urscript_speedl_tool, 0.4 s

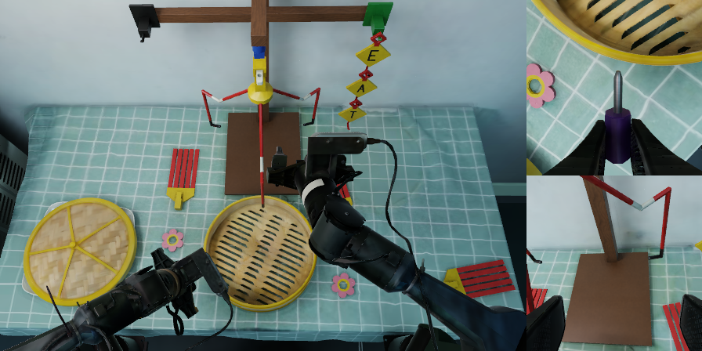R 59 627 328, -13 55 83, 99 14 7, 73. L -177 836 146, 5 96 27, 53 21 -82, 14. Camera 949, -1 91 41, 100 1 0

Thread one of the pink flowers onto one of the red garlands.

speedl(in_tool([-0.196, 0.167, 0.060, -0.23, -0.83, 0.17]), a=5) # right
rq_move(68) # right
speedl(in_tool([0.136, -0.102, -0.113, 0.54, 0.21, 1.19]), a=5) # left
rq_move(255) # left
